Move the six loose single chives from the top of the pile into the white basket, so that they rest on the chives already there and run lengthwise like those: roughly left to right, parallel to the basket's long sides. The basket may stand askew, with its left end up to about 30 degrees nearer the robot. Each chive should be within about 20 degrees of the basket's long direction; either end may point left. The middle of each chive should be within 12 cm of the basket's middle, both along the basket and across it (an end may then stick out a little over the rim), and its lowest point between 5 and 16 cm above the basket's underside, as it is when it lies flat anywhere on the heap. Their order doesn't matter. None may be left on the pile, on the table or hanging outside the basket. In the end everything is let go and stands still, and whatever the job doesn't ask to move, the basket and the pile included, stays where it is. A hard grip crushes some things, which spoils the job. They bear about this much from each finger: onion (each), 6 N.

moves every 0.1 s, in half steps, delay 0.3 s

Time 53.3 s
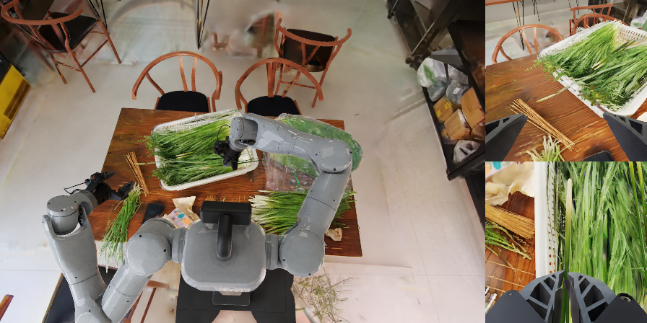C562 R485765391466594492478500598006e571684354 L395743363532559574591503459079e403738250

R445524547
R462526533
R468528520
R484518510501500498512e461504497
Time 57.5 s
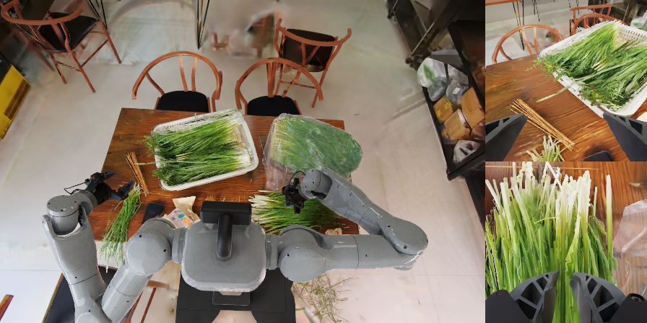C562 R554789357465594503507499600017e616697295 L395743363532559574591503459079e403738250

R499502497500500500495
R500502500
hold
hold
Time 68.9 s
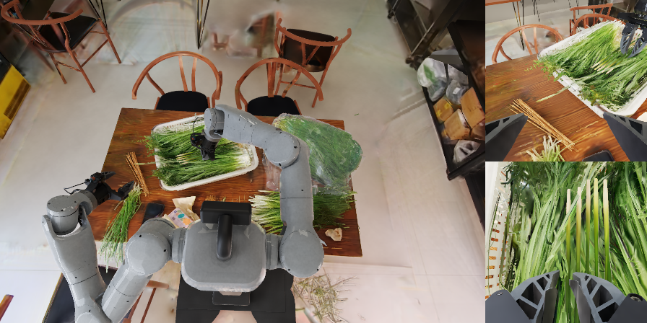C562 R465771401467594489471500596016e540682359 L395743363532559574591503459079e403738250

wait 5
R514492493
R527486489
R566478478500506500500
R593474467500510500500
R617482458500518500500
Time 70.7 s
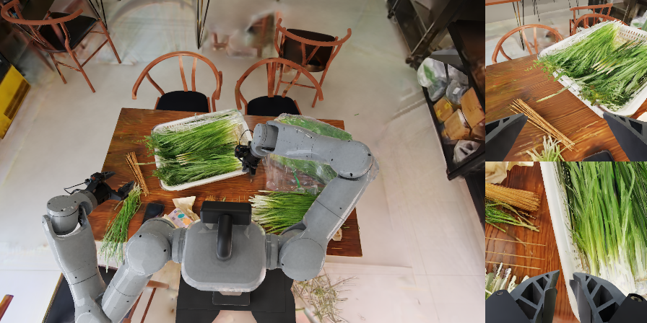C562 R515767384466594500500500600017e587669338 L395743363532559574591503459079e403738250

R610552455e572552419
R603558456e560554424
R592558460
R563542470
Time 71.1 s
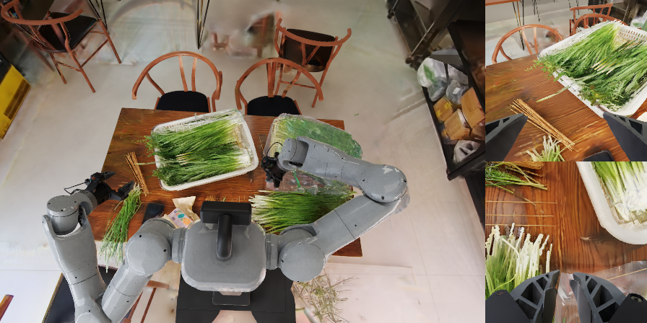C562 R539775375467594503507499600017e603674322 L395743363532559574591503459079e403738250

R540526481
R519510493
R506504496
hold
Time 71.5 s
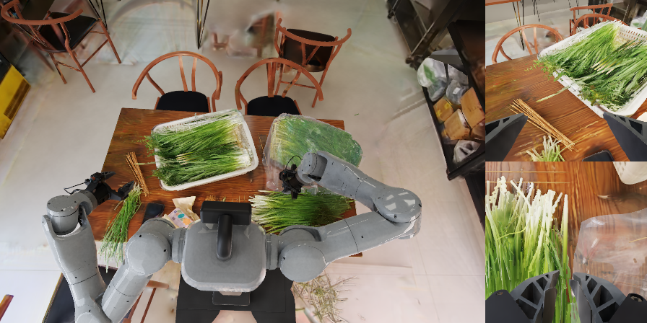C562 R552783369466594503508500600017e611681312 L395743363532559574591503459079e403738250

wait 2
R496512500
R491522500500498500500
R489526499
R491522500
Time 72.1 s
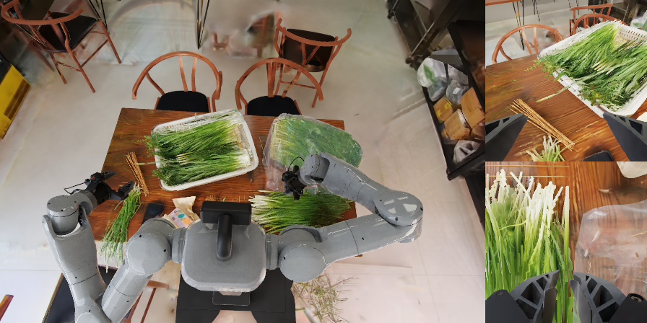C562 R554784369466594503508500600017e611682310 L395743363532559574591503459079e403738250

R493520501
R493518501
R496510500500500500489
R498504499500500500489
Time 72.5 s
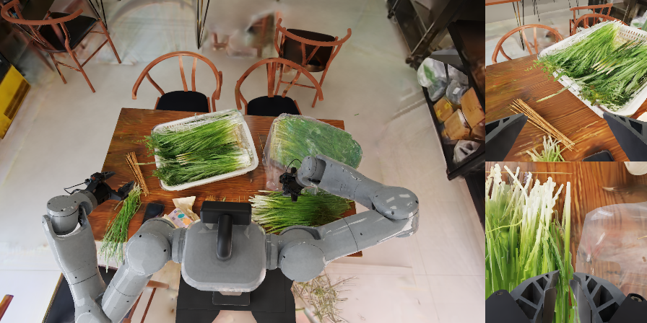C562 R552789369466594503507500600017e610682314 L395743363532559574591503459079e403738250

hold
hold
hold
hold
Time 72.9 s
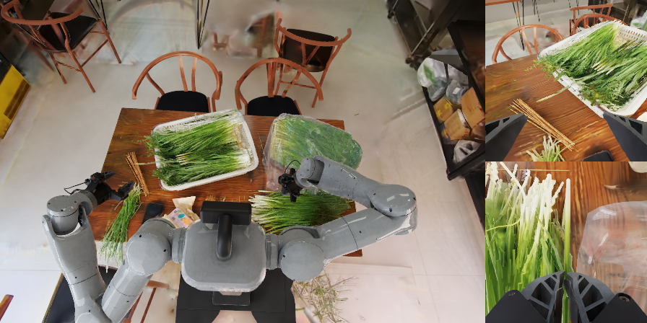C562 R552790369466594503507500600005e610682315 L395743363532559574591503459079e403738250

R497484501
R497466501
R499432502
R499408502
R498420508
R498442508
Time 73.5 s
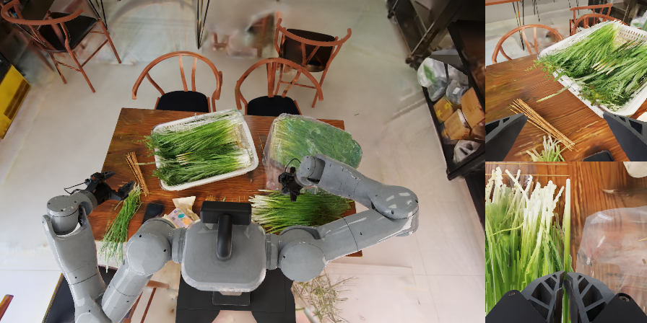C562 R552786368466594502507501600005e610682313 L395743363532559574591503459079e403738250

R501472503
R500490500
hold
hold
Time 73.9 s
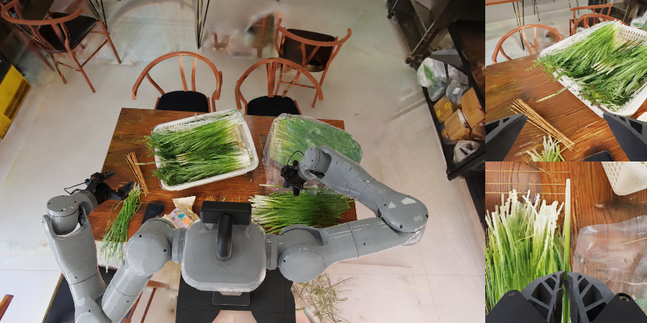C562 R552772369466594503507499600005e612680307 L395743363532559574591503459079e403738250

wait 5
R484496506
R470492512
R433484524
R405480532
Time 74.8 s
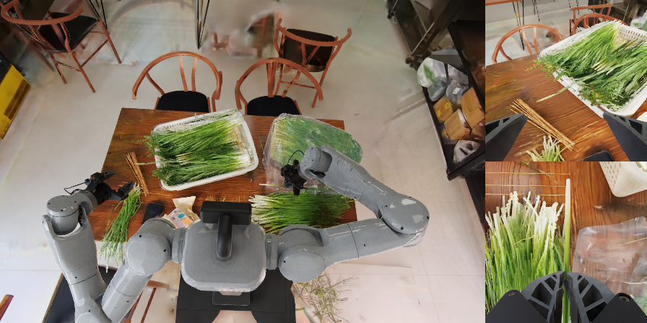C562 R551772369465594503508500600005e611679307 L395743363532559574591503459079e403738250

R386480539
R377482544
R371488543501486498500
R371492543501476498500
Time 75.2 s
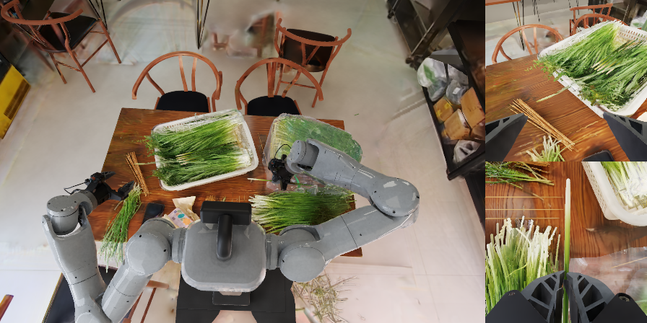C562 R536768374465594503509500600005e604673319 L395743363532559574591503459079e403738250

R369498544500474500500
R367500543500474500500e393516586
R365502542500474500500e388526578
R364502544499474502500
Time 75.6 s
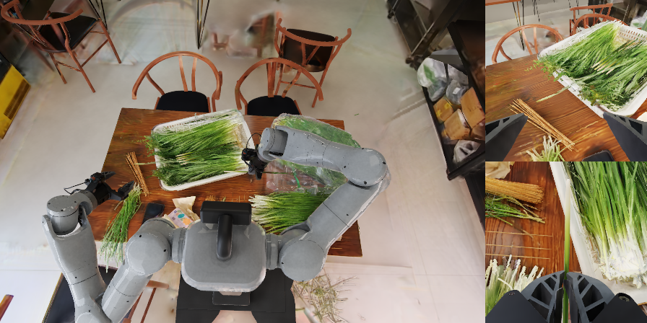C562 R511765383466594500499500600005e587669338 L395743363532559574591503459079e403738250

R372506541499474502500
R379508540500476500500
R401514531500486500500
R422520525501494503500
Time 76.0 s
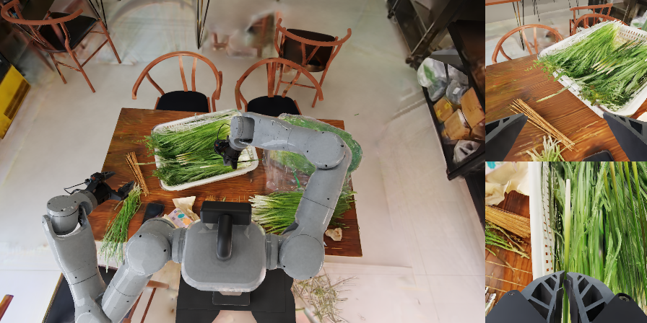C562 R483765393467594492478500598005e562673353 L395743363532559574591503459079e403738250

R446522516
R457522511
R474514503500498500513
R487508498500498500513e479494497
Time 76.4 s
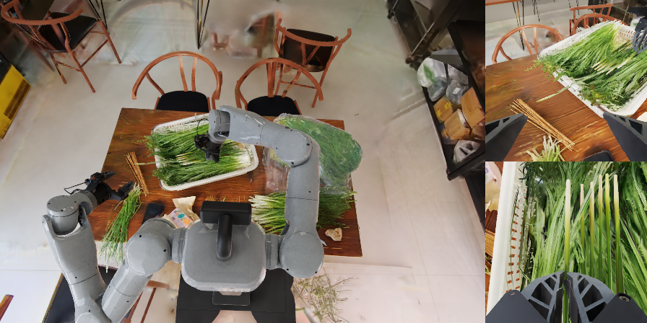C562 R468768398467594491472500596005e546678358 L395743363532559574591503459079e403738250

R496502500500500500508e486490496
R500500504
hold
hold
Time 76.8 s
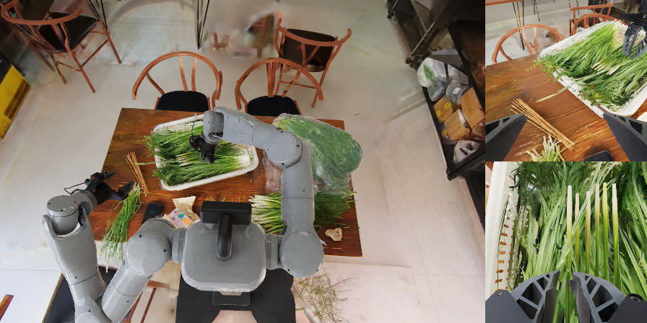C562 R464770398467594490471500596016e541680359 L395743363532559574591503459079e403738250

hold
hold
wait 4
R500486500
R502474501
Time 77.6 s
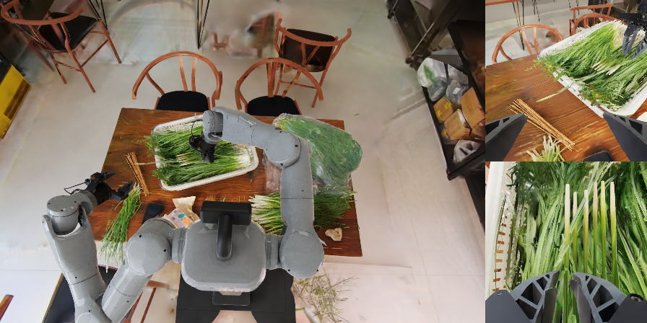C562 R464770399468594490471500596016e540679358 L395743363532559574591503459079e403738250

R515446505500500500533
R530424507499500502533
R539414516502500501520
R541418515
R532438511
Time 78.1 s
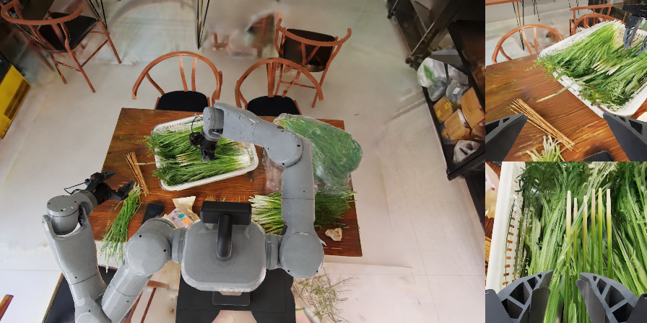C562 R466763399468594490471501596038e542676357 L395743363532559574591503459079e403738250

R523458508
R510480502
R504492502
hold
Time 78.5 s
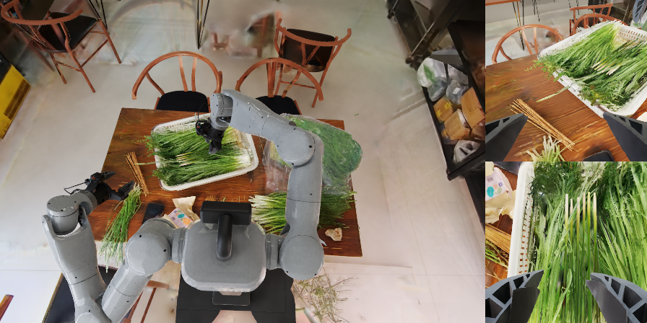C562 R473749402468594490471500596049e547668354 L395743363532559574591503459079e403738250

hold
hold
hold
hold
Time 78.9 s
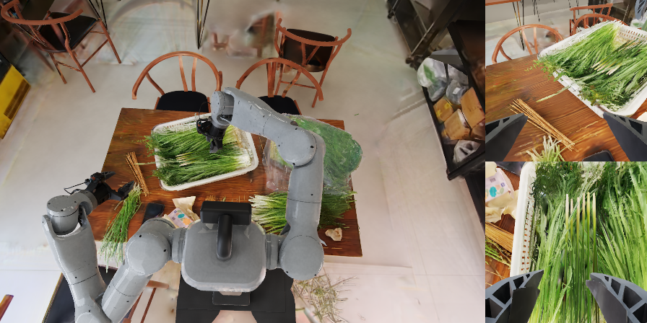C562 R473748402468594490471500596049e547668354 L395743363532559574591503459079e403738250

hold
hold
hold
hold
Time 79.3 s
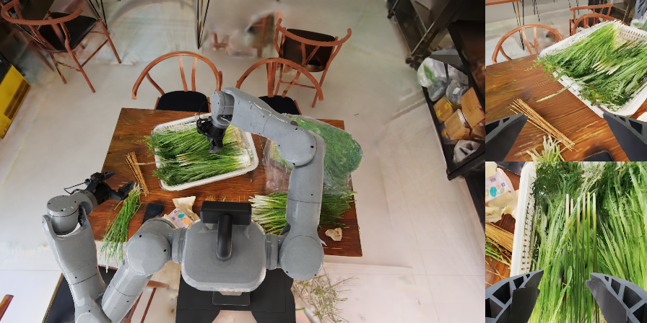C562 R474748402468594490471500596049e548668354 L395743363532559574591503459079e403738250

hold
hold
hold
hold
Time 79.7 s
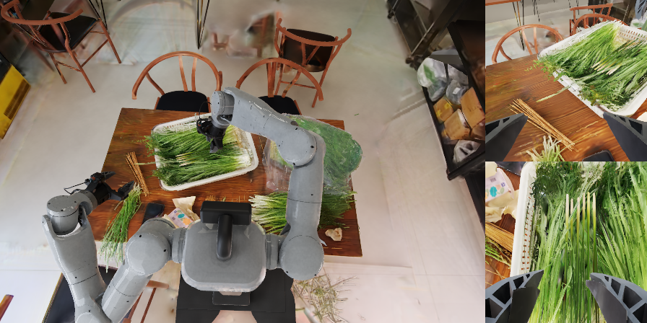C562 R474748402468594490471500596049e548668354 L395743363532559574591503459079e403738250

done
